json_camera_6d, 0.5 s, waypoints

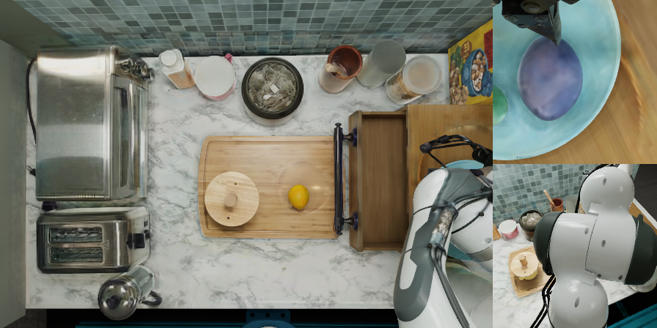R 462 56 832, 10 4 99, -89 -44 11, 86. Camera 1051, -4 -4 -100
{"arm": {"position": [0.462, 0.056, 0.832], "rotation": [-0.439, 0.898, 0.009, -0.893, -0.438, 0.105], "gripper": 0.086}}

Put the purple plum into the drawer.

{"arm": {"position": [0.527, 0.054, 0.823], "rotation": [-0.525, 0.851, -0.012, -0.850, -0.524, 0.056], "gripper": 0.086}}
